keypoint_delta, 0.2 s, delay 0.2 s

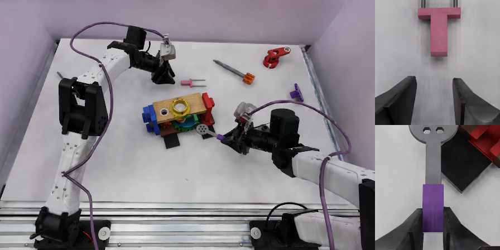R 144 639 281, -81 42 40, 46 3 89, 15. L -36 660 548, 88 46 8, 8 1 -100, 30. Camera 704, 3 89 46, 100 -3 0

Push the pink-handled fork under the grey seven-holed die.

R482505511509496523496494497 L498502499500502499500503499
